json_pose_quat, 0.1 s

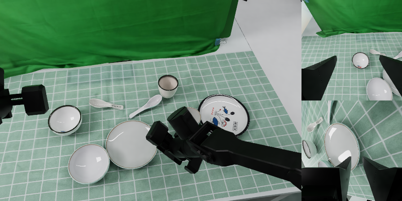R 268 -58 65, 35 46 -82, -44 -69 -58, 22. L 349 294 295, 75 1 -66, 0 -100 0, 86. Camera -20 13 758, 56 -7 -82, -12 -99 0
{"right": {"position": [0.268, -0.058, 0.065], "rotation": [0.284, -0.912, 0.275, -0.108], "gripper": 0.022}, "left": {"position": [0.349, 0.294, 0.295], "rotation": [0.003, -0.912, -0.001, -0.410], "gripper": 0.086}}

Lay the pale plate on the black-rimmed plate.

{"right": {"position": [0.264, -0.046, 0.054], "rotation": [0.284, -0.910, 0.291, -0.087], "gripper": 0.023}}
